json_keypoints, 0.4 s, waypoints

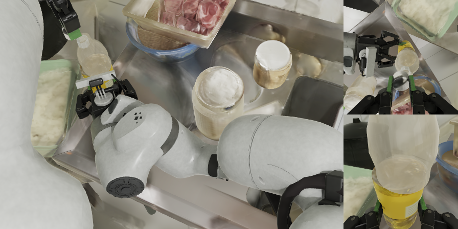R 402 462 86, 71 63 -31, 67 -75 1, 58. L 383 459 303, 0 0 -100, 57 82 0, 30. Camera -13 -6 891, 42 29 -86, 41 -91 -11
{"right": {"points": [316.4, 386.1, 123.1, 375.8, 491.1, 86.0, 427.8, 432.7, 86.5]}, "left": {"points": [382.3, 459.1, 423.1, 396.8, 479.4, 303.1, 368.4, 438.7, 303.1]}}

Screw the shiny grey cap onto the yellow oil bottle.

{"right": {"points": [315.7, 386.8, 119.6, 384.5, 481.5, 82.6, 418.8, 442.5, 82.8]}, "left": {"points": [391.2, 459.4, 423.6, 399.5, 471.1, 303.5, 383.0, 447.6, 303.6]}}
